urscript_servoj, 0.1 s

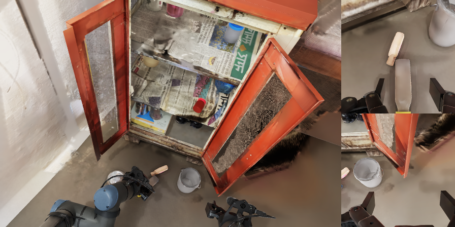R joints -15 -30 -127 -102 53 71, 315 -227 344, 62 -1 -79, -1 -100 0, 87. L joints -85 -73 -157 -4 70 25, 368 88 124, 57 -29 -77, -46 -89 0, 60. Camera 13 10 1254, 55 7 -83, 31 -94 13
servoj([-0.2571, -0.5261, -2.2141, -1.7788, 0.9285, 1.2427]) # right
rq_move(2) # right
servoj([-1.4863, -1.2812, -2.7465, -0.0693, 1.2255, 0.4332]) # left
rq_move(80) # left

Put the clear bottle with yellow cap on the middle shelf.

rq_move(0) # right
servoj([-1.4388, -1.3414, -2.8047, 0.0150, 1.1900, 0.5061]) # left
rq_move(81) # left
